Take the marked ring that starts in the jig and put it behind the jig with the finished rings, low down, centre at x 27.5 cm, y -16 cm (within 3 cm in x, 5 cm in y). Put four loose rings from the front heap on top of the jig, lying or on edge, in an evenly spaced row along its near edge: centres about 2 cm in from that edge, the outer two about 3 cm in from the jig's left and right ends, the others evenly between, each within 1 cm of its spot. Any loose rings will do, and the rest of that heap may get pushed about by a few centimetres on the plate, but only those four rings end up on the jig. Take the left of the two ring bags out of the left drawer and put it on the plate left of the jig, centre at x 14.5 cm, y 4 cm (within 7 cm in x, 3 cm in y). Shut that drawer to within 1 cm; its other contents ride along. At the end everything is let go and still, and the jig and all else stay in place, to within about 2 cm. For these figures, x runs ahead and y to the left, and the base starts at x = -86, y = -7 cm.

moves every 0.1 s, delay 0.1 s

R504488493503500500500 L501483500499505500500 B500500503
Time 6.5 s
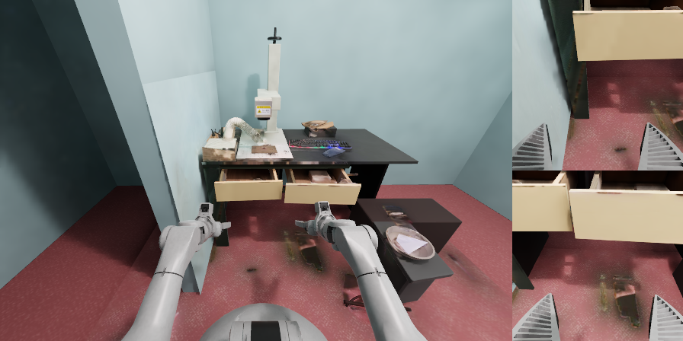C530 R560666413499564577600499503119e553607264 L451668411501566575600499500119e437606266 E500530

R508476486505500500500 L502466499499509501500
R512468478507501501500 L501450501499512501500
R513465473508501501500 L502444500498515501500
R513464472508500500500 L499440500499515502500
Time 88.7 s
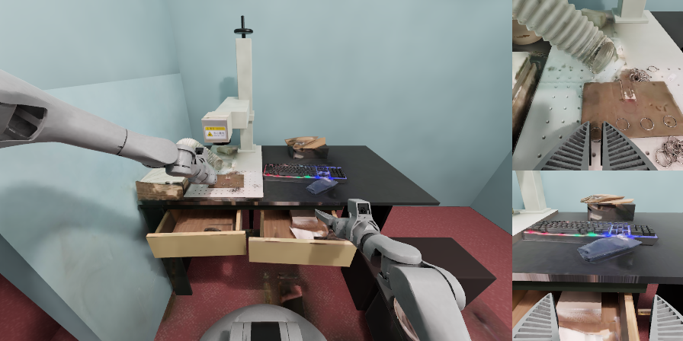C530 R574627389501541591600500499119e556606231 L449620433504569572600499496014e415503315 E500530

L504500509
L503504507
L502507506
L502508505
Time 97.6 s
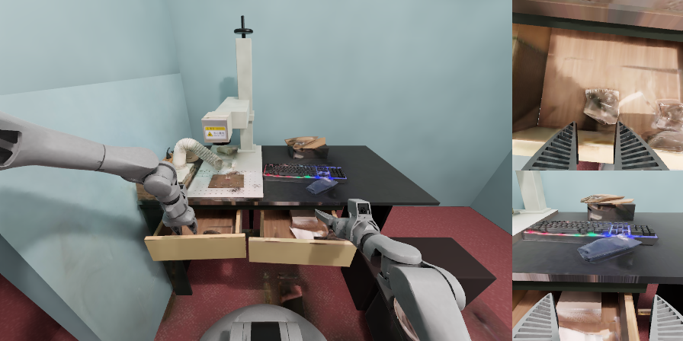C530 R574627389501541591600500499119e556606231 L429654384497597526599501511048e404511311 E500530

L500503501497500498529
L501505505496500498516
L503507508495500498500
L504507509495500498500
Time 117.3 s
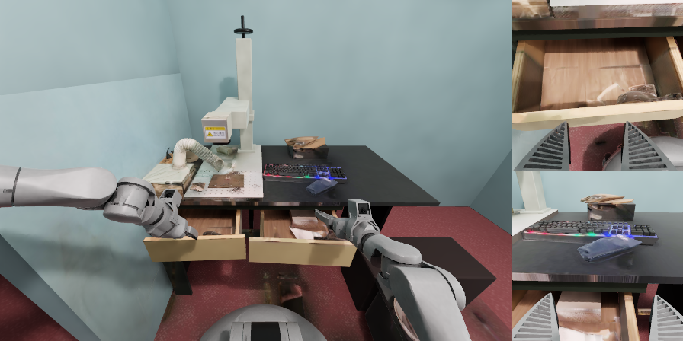C530 R574627389501541591600500499119e556606231 L435642367502589546600500495069e384510285 E500530

L502508501
L501513501
L500517499
L500517499
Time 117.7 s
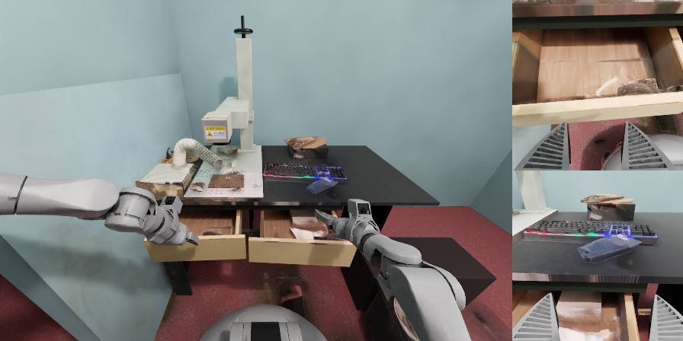C530 R574627389501541591600500499119e556606231 L435646367503588547600500495069e385511287 E500530

L500517499
L499516500
L499516499
L500511499
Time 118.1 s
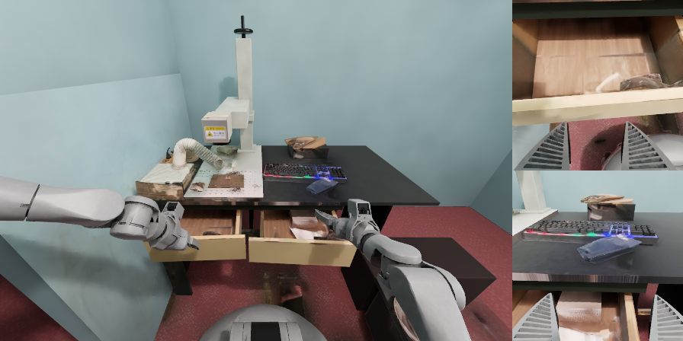C530 R574627389501541591600500499119e556606231 L435652367502588547600500495069e387513291 E500530

L500508504
L500507511
L500509512
L500507507
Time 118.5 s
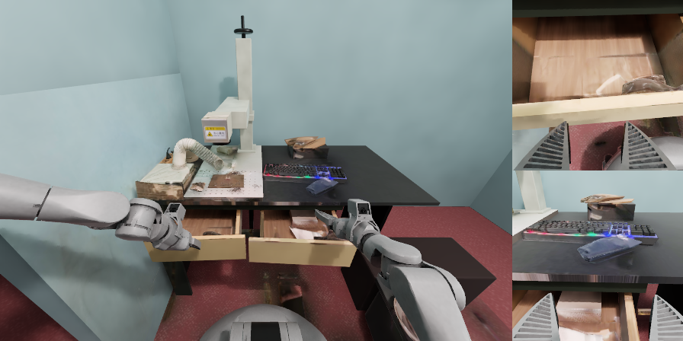C530 R574627389501541591600500499119e556606231 L435654371503588547600500495069e389514294 E500530

L500504507
L500502511
L500502514
L500502512
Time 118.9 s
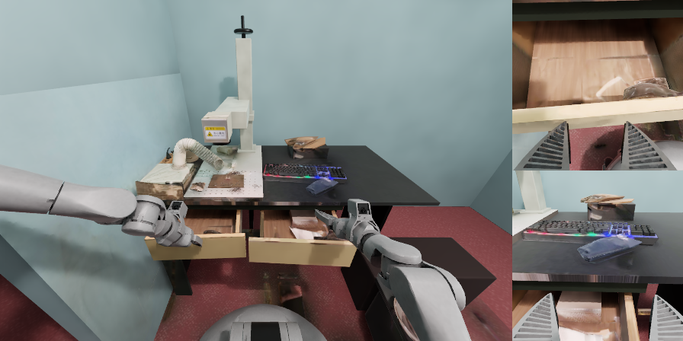C530 R574627389501541591600500499119e556606231 L435655375502588547600500495069e392514298 E500530

L500502512
L500501513
L500501513
L500502514
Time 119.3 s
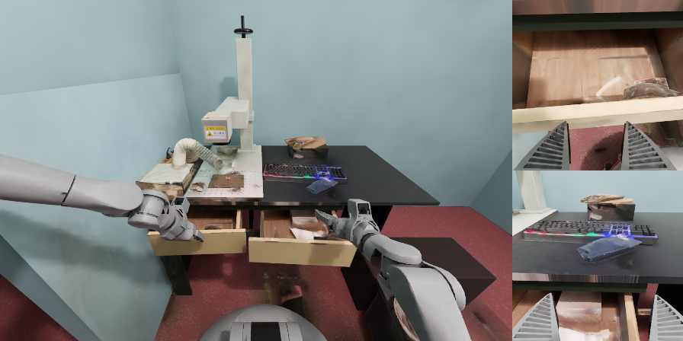C530 R574627389501541591600500499119e556606231 L435655380502588547600500495069e395513302 E500530

L500502515
L500502512
L500501511
L500501512
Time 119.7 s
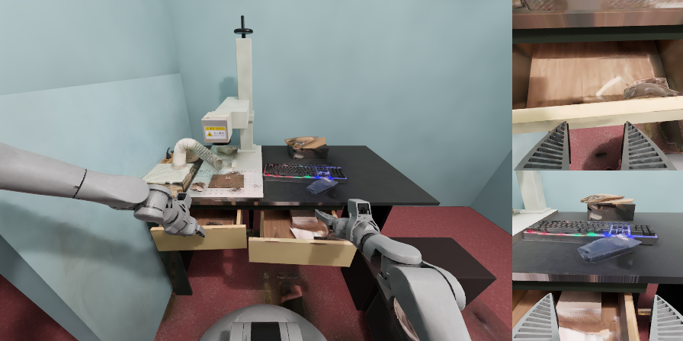C530 R574627389501541591600500499119e556606231 L436655386502588547600500495069e397513305 E500530

L500502514e504504505
L500502515e504505505
L499503513
L499503509
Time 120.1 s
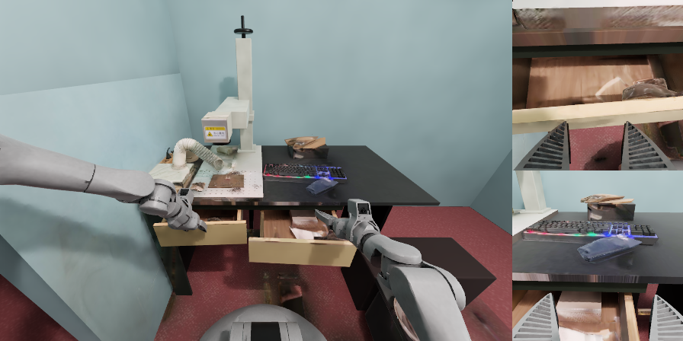C530 R574627389501541591600500499119e556606231 L436655392503588547600500495069e400514307 E500530

L499502510
L499502512
L499502514
L499502514
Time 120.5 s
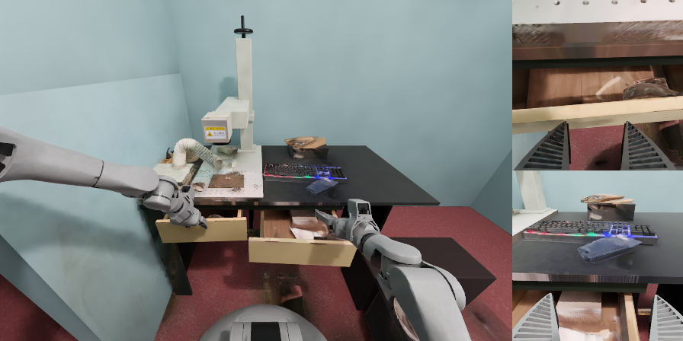C530 R574627389501541591600500499119e556606231 L436655397503588547600500495069e403514310 E500530

L499502508
L499502507
L500502509
L500502511
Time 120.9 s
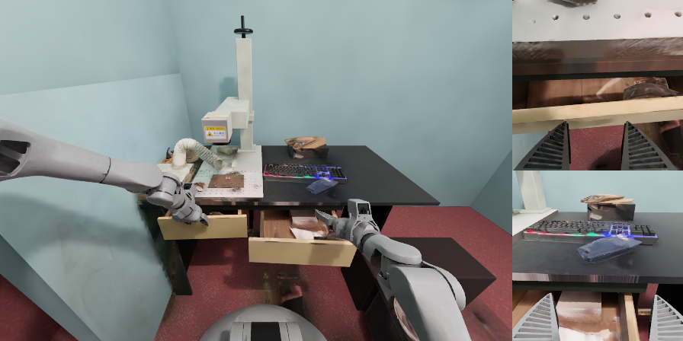C530 R574627389501541591600500499119e556606231 L436655402503588547600500495069e405515312 E500530

L500502511
L500493494
L499484477
L498480474e472490475
